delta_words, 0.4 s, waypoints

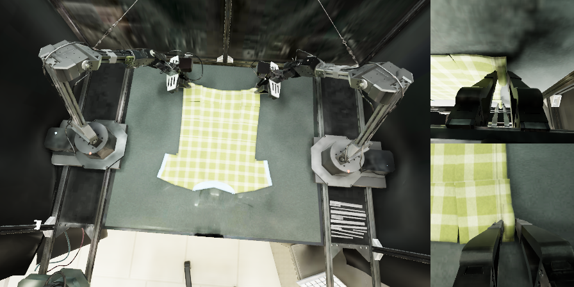R 185 941 520, -61 79 4, 6 0 100, 12. L -109 941 546, 62 78 -6, 7 2 100, 11. Camera 968, 1 96 28, 100 -1 0

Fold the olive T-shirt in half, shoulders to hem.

R left 1 up 1 near 1 tipaway 0 open 21 L up 1 away 1 tipaway 0 open 22
